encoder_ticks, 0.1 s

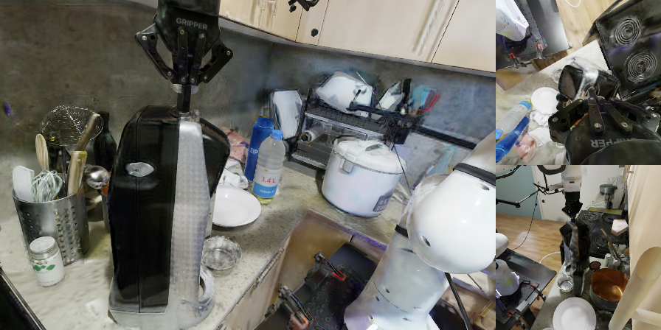R joints 7 -20 30 -110 9 94 50, 340 322 430, 1 0 -100, 27 96 0, 0. Camera 31 524 512, 58 -70 -42, -71 -69 17
2131,1824,2389,795,2151,3113,2616,0

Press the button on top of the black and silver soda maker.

2121,1876,2390,969,2132,2976,2625,40
